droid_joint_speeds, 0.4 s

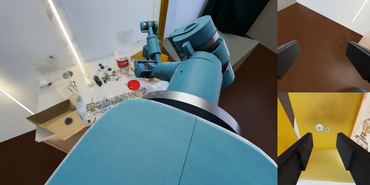R joints 138 -66 133 64 -17 -105 -31, 329 -853 126, 10 -9 -99, 37 93 -5, 36. L joints -79 -88 105 -102 18 45 -21, 527 426 45, 74 2 -67, 0 -100 -3, 72. Torso joints 343. Base. Head -63 54. Camera 27 -56 841, 26 -52 -81, -89 -45 0

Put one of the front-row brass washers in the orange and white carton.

[0.06, -0.54, -0.09, 0.93, -0.45, -0.70, 0.62, 0.51, 0.00, 0.00, 0.00, 0.00, 0.00, 0.00, 0.00, 0.00, 0.000, 0.000, 0.000, 0.000, 0.00, 0.00]
